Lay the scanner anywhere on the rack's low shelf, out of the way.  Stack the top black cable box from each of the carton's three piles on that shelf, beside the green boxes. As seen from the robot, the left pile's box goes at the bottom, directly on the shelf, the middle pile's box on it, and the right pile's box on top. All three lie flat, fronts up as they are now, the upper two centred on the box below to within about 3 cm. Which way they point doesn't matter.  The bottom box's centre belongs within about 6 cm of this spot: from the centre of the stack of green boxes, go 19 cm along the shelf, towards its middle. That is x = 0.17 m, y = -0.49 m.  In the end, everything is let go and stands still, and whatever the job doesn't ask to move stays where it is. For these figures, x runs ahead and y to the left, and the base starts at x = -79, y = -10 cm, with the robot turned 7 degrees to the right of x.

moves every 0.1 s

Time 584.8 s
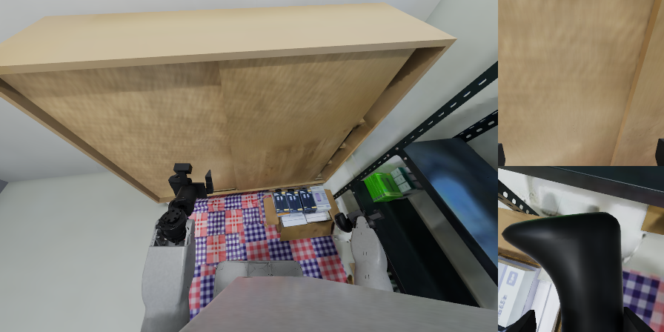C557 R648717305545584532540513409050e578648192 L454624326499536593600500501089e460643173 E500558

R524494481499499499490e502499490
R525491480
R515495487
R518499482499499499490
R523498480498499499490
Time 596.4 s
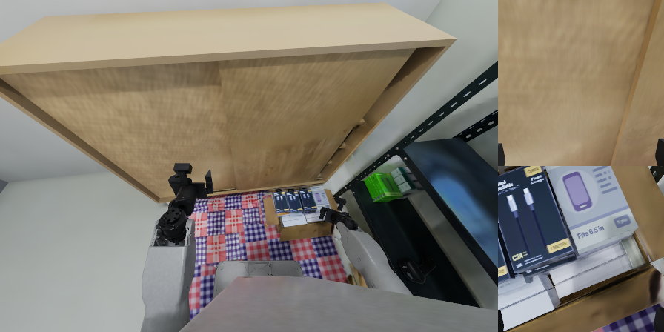C557 R614726319512583554597503475089e610640189 L454624325499536593600500501089e460643173 E500558

R469519517499494501500
R481510514500497501500
R481508516501497501500
R476513516500495501500
R469518517500494501500
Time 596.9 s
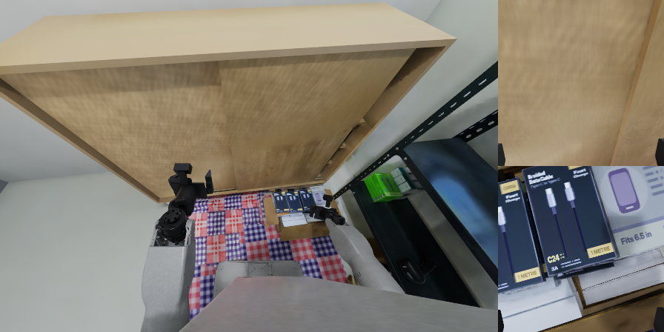C557 R602732325506584554599503483089e607642197 L454624325499536593600500501089e460643173 E500558

R480510514501497501500
R480509516501497501500
R476513517500495501500
R469518517499494501500
R479509515500497501500
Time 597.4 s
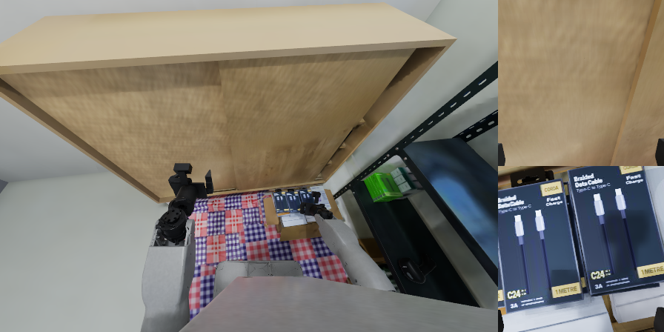C557 R591738333501584554599505491089e603645206 L454624326499536593600500501089e460643173 E500558

R479509516501497501500
R475513517500496500500
R469519516499494501500
R477510514500496502500
R479508516501497501500
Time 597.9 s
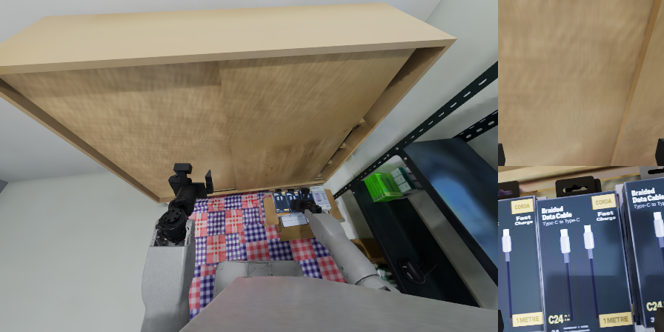C557 R579742340495584554600506498089e598646216 L454624326499536593600500501089e460643173 E500558

R476512518501496500500
R469518518499494501500
R477509514500496501500
R477509515501497501500
R476515515501497501500
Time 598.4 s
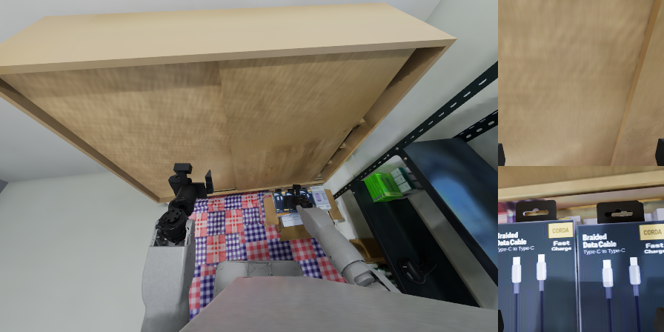C557 R569748347491584554600507506089e592647225 L454624326499536593600500501089e460643173 E500558

R474521511499496501500
R478513510500497501500
R482511507
R488514503
R491516499
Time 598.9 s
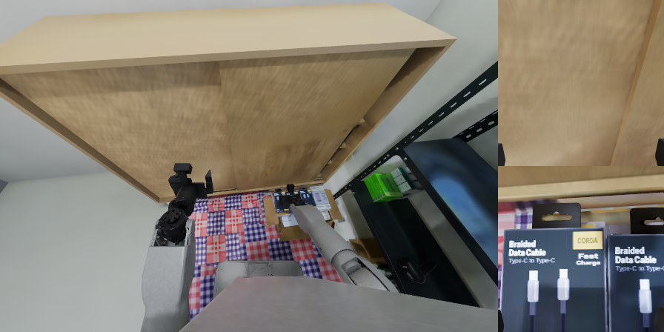C557 R563754351490584553599507508089e586647233 L454624326499536593600500501089e460643173 E500558

R490514499
R490511499
R491509500
R492508501
R492508501
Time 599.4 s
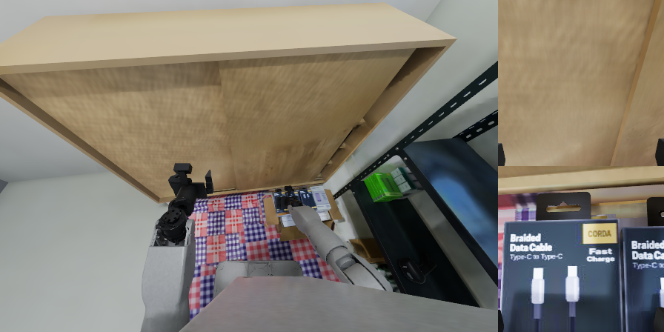C557 R560759350490584553599507508089e583647236 L454624326499536593600500501089e460643173 E500558

R492508500
R493507499
R494504499
R496502500
R496502499
R497502500
R497502499
R496502499
R497502499
R497503499
R497502499
R496502499
R497502499
R497503499
R497503499
R497502499
R497501499
R497502499
R491506496
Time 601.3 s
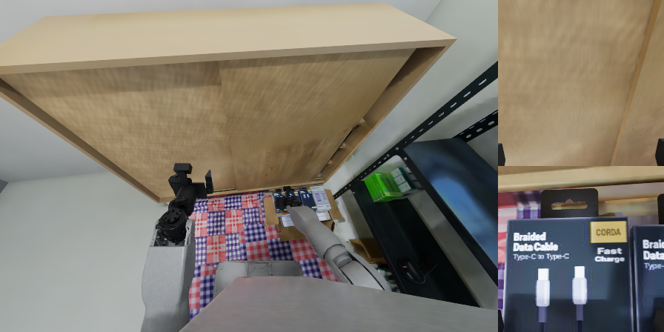C557 R559760350489584553599507508089e581647238 L454624326499536593600500501089e460643173 E500558

R484508495500499501500
R483510495
R488510497
R495507500
R496505501
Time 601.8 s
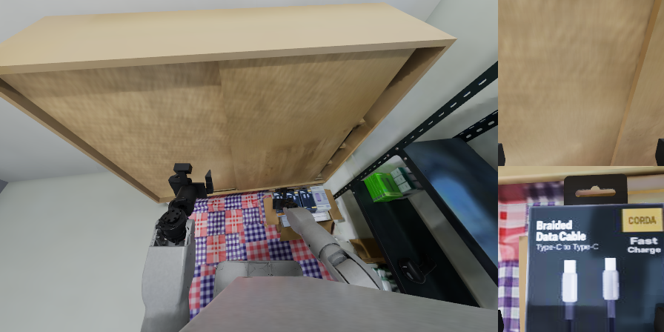C557 R554764349488584553599508509089e577647239 L454624326499536593600500501089e460643173 E500558

R497505501
R496506499
R492505499
R488504498
R484504496
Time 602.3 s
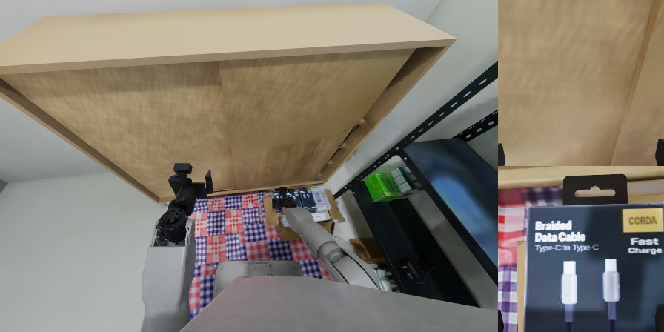C557 R553764350489583554599507509089e576646241 L454624326499536593600500501089e460643173 E500558

R482503496
R486503496
R491503497
R495499497
R497495497
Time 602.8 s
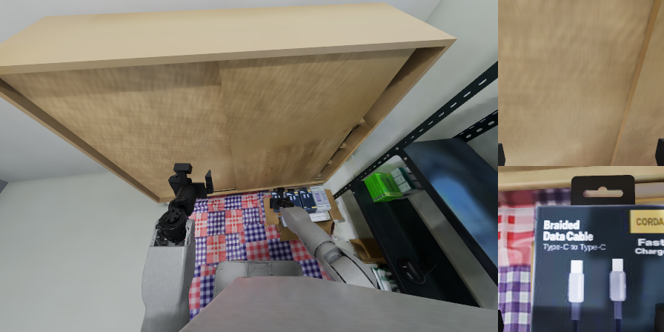C557 R549763350488584554599508510089e574646240 L454624326499536593600500501089e460643173 E500558

R500494496
R504495497
R514498498
R519501498
R518502499
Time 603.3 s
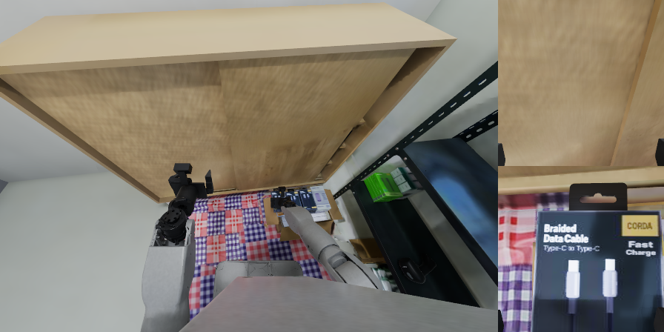C557 R551760350488584554599508510089e577647238 L454624326499536593600500501089e460643173 E500558

R511503498
R507502498
R506502498
R505503498
R503503498
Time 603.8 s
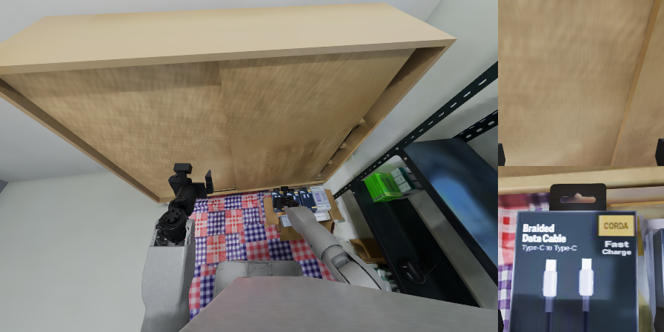C557 R555760350488584554599508510089e579647237 L454624326499536593600500501089e460643173 E500558

R500503498
R496503498
R493504497
R492504497
R495503498
R496503498
R498503499
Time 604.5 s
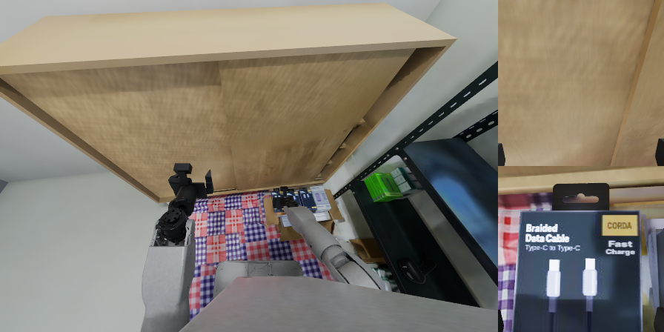C557 R554760350488584553599508510089e579647237 L454624326499536593600500501089e460643173 E500558

R499503498
R499502499
R499502499
R499502500
R499502500
hold
R499502499
R499502499
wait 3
R499504502
R498506505500502500500
R498508503
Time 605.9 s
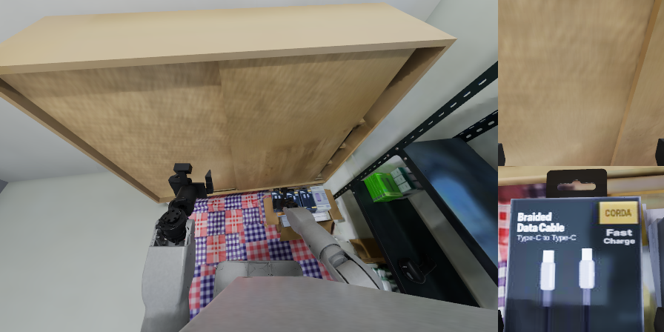C557 R554763349489584553599508508089e578647238 L454624326499536593600500501089e460643173 E500558

R497505505
R499505503
R501506502
R499506500
R497505500
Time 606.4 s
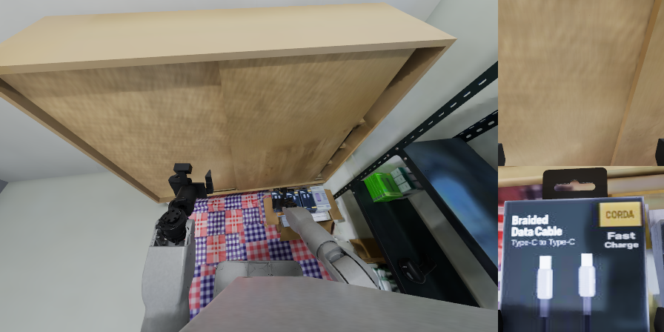C557 R554765350490584553599508507089e575646241 L454624326499536593600500501089e460643173 E500558

R495503501
R495502501
R496502500
R496502500
R498502499
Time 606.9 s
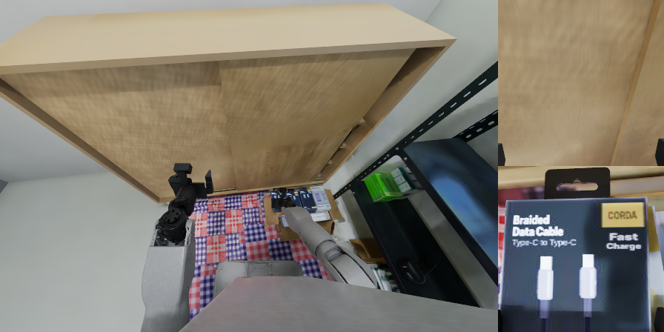C557 R553765350489584553599508507089e574646242 L454624326499536593600500501089e460643173 E500558

R498501499
R499501500
hold
hold
R499502499
R499502499
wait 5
R498501502
R497500503500501499500
R495500503
R495501502
R498501501
hold
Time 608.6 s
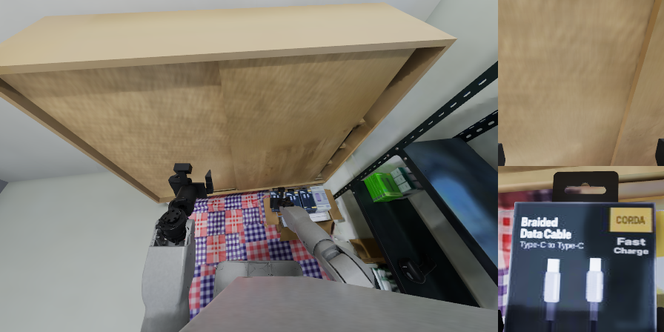C557 R550765351490584554599508507089e572646243 L454624326499536593600500501089e460643173 E500558

hold
R502502500
R502502500
R501501500
hold
R502502500
R502502500
R502501501
R501501500
R502502500
R502502500
R502502500
hold
R501503501500502500500
R500504502500504500500
R499504501
R498504500
R499504500
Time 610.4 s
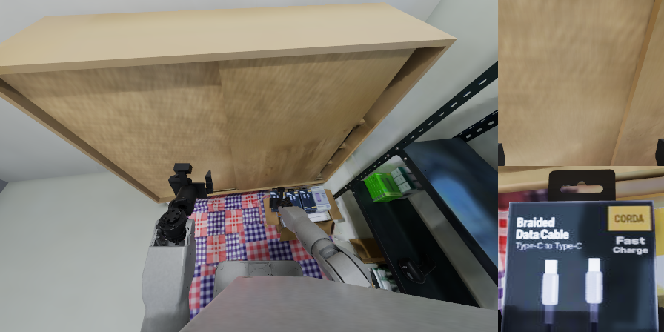C557 R550766351492584554600507504090e571646244 L454624326499536593600500501089e460643173 E500558

R499504500
R499503500500500499500
R499503500
R499502501500500497500
R499502501500500496500
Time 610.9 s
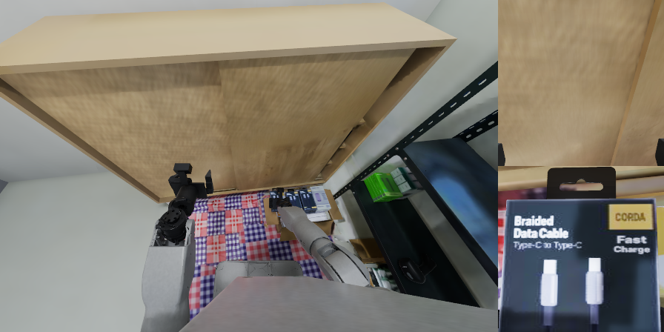C557 R550767351494584554600504504090e570645245 L454624326499536593600500501089e460643173 E500558

R500502501500500496500
R502502501500500496500
R502501501
R502501501
R502501501
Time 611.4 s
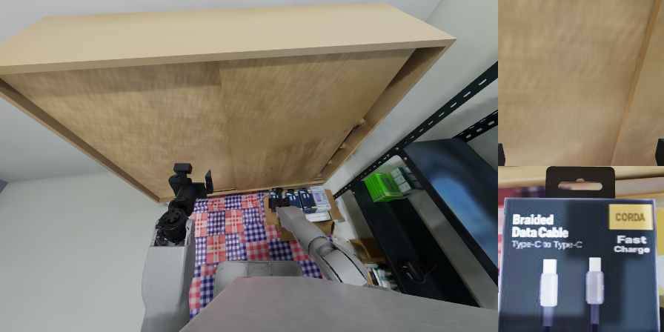C557 R550767351498584554600500504090e569645245 L454624326499536593600500501089e460643173 E500558

R502501501
R502501501
R502501501
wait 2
R500501500500501500495
R500501500500501500495
R500502500500500500492
R500503499500500500492
R500502500500500500492
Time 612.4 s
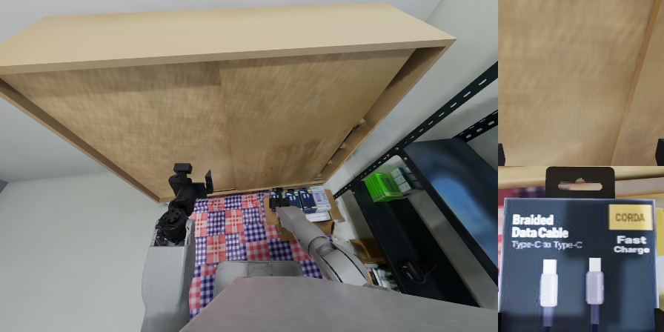C557 R550767351498584554600500504083e568645245 L454624326499536593600500501089e460643173 E500558

R499502500500500500492
R499502499500500500495
R499501499500500500506
R499502499
R500503499
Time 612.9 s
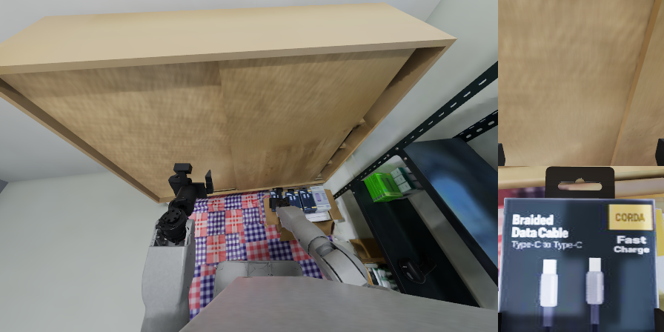C557 R550767351499584554600499504083e569645244 L454624326499536593600500501089e460643173 E500558

R499488499
R498473499
R504464497501501502500
R518467491500503501500
R531478486500505499500
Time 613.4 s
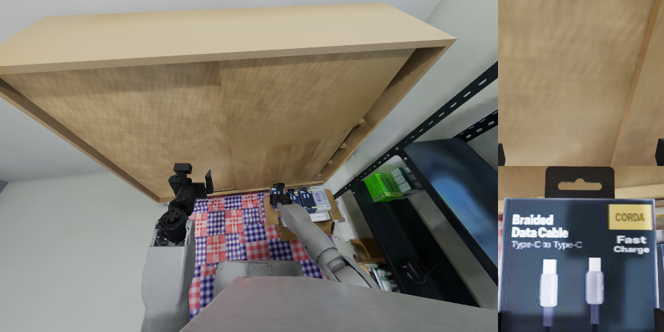C557 R551751352499584554600500502083e576648233 L454624326499536593600500501089e460643173 E500558

R535487484500505499500
R534491483499506500500
R522497488499504500500
R521495490500503500500
R525491489500504501500
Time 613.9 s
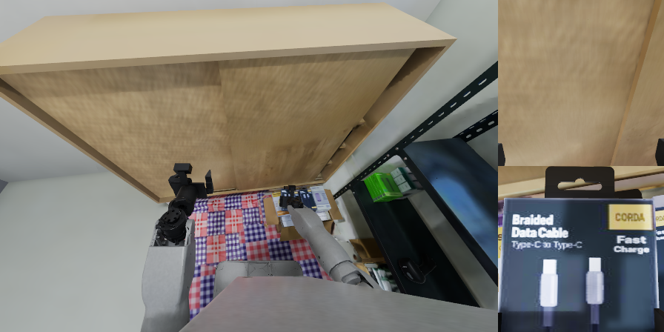C557 R566747346504584553600500493083e584649223 L454624326499536593600500501089e460643173 E500558

R532487489501506501500
R523496489500504500500
R525497487499504499500
R526493486499505500500
R532488488501506501500
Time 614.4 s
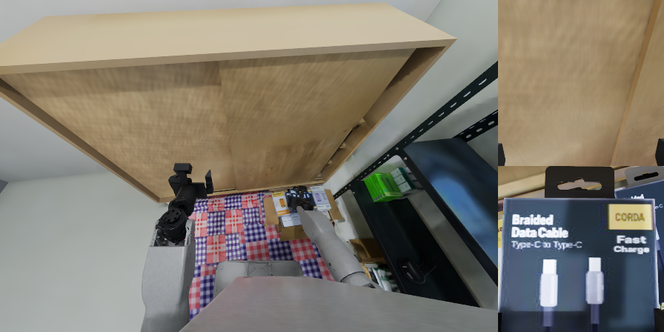C557 R579741342508584553599500484083e589648216 L454624326499536593600500501089e460643173 E500558

R520494490500503500500
R524496488499504499500
R527493488500505500500
R533488488501506501500
R520494490500504500500
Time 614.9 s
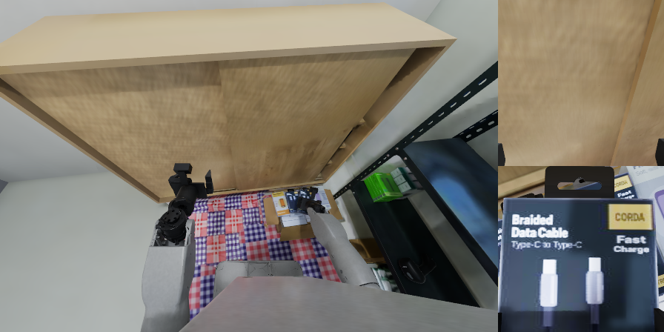C557 R592736338513584553597500476083e593648209 L454624325499536593600500501089e460643173 E500558

R523495488499504499500
R525493488500505501500
R532488488501506501500
R521494491500503500500
R522495489499503499500
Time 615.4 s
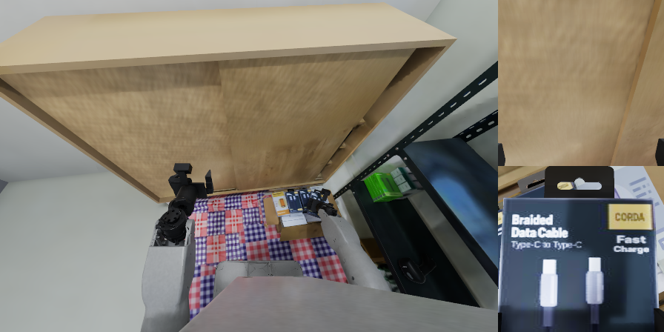C557 R605732333517584551595500468083e597646204 L454624325499536593600500501089e460643173 E500558

R526493488499505500500
R533488488501506500500
R521494490500504500500
R521495488499504500500
R525492488500505501500e511497489
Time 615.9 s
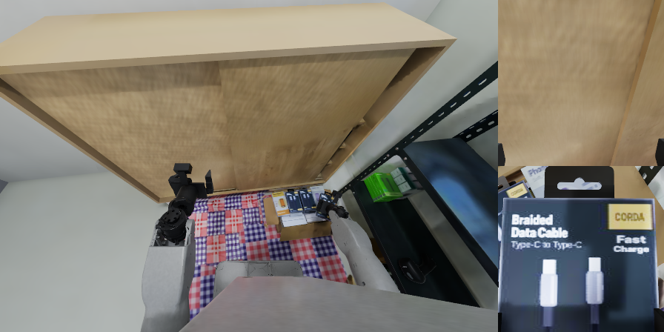C557 R617727328521585549592500460083e600645199 L454624325499536593600500501089e460643173 E500558

R532488489501506500500e514496488
R523494491500503499500
R524494490500504499500
R526491489500505500500
R533488488500506500500
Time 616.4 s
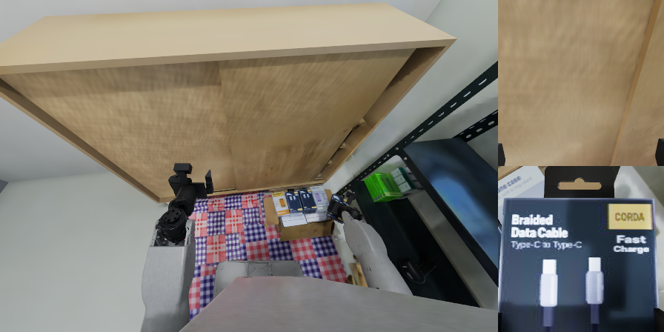C557 R631722324526584547588500452083e604643196 L454624325499536593600500501089e460643173 E500558

R520495490500503500500
R519497491500503501500
R527495490500505501500
R536492488500507500500
R524495492500504499500
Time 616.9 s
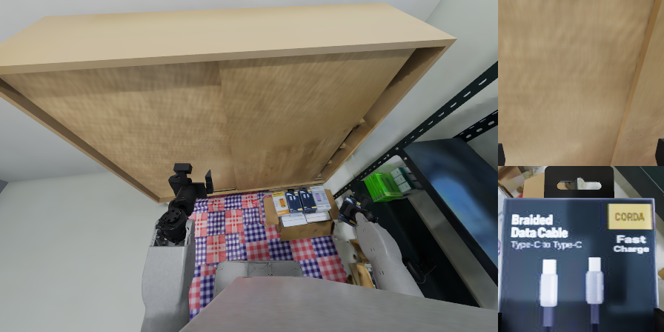C557 R645718320530584545583500444083e607642193 L454624325499536593600500501089e460643173 E500558

R520498493500504500500e512496497
R525499492500505501500e513496498
R537497489500507499500
R529497492500505499500
R524501493500505500500
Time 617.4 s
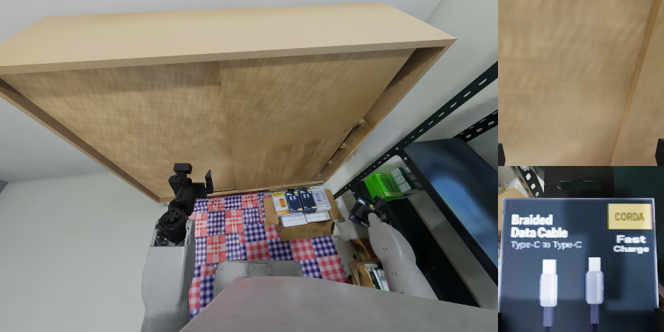C557 R658716317535584542578499437083e611640193 L454624325499536593600500501089e460643173 E500558

R526504492500506501500
R536501492500507500500
R525502494500505500500e510498502
R523502497501505500500
R531502496501506499500
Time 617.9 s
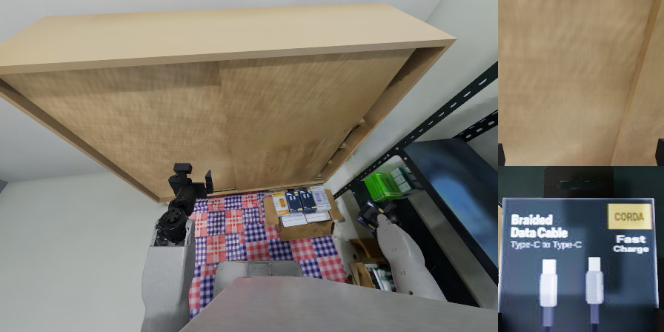C557 R670718313538585538571500430083e614639195 L454624326499536593600500501089e460643173 E500558

R538504494500508500500
R525503496500505500500
R524503499500504500500
R529505497501506500500
R538505496501508500500
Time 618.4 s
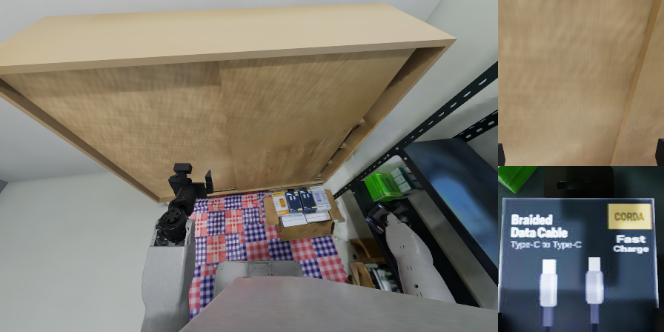C557 R685720310541585533563500423083e616639199 L454624326499536593600500501089e460643173 E500558

R528501497500505499500
R526502499500505499500
R528504498501506500500
R532505497501507500500
R527501497501505500500
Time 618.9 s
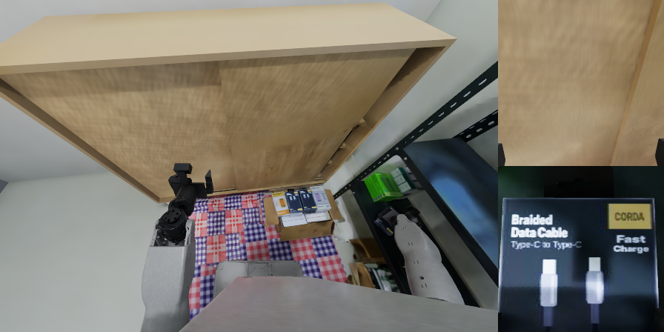C557 R699722307545585528555499416083e619638206 L454624326499536593600500501089e460643173 E500558

R521504499501504500500
R515508500501503500500
R513509500
R511507500500502500500
R510505500
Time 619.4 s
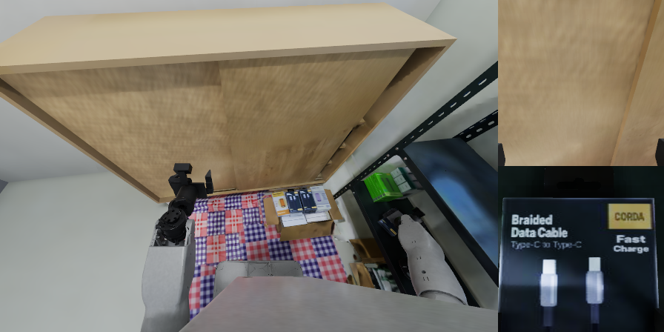C557 R705725307546585527551499414083e621637210 L454624326499536593600500501089e460643173 E500558

R507502501
R504504501
R503506501
R501508501
R501508501
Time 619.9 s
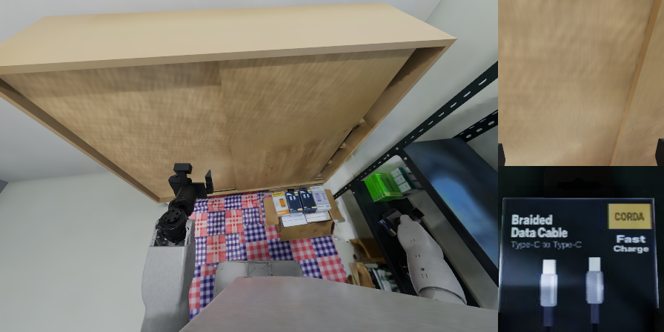C557 R706727307546585527551500414083e622637212 L454624326499536593600500501089e460643173 E500558

R502505501
R500504499
R499504498
R499504498
R499503499
R500503499
R500503499
R499503499
R499504498
R499504498
R499503499
R499503499
R499503499
R499503499500501500514
R500503499500501500507
